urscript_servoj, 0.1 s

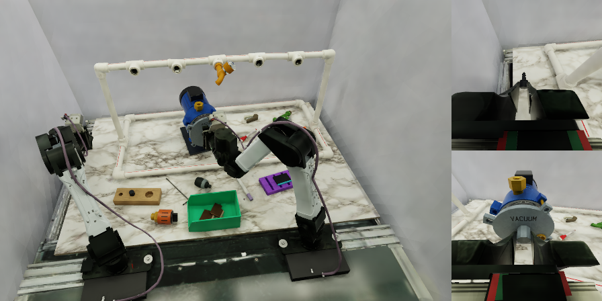R joints 44 111 50 62 32 0, 421 -20 165, 98 21 1, 21 -98 -1, 28. L joints 26 129 71 47 32 5, 553 489 81, 98 -10 -17, -10 -100 0, 17. Camera -425 22 886, 71 -9 -70, -12 -99 0
servoj([0.7621, 1.9374, 0.8705, 1.0826, 0.5537, -0.0046]) # right
rq_move(172) # right
servoj([0.4565, 2.2522, 1.2410, 0.8165, 0.5525, 0.0893]) # left
rq_move(206) # left

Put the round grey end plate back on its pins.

servoj([0.7623, 1.9400, 0.8739, 1.0681, 0.5502, -0.0083]) # right
rq_move(255) # right
rq_move(255) # left
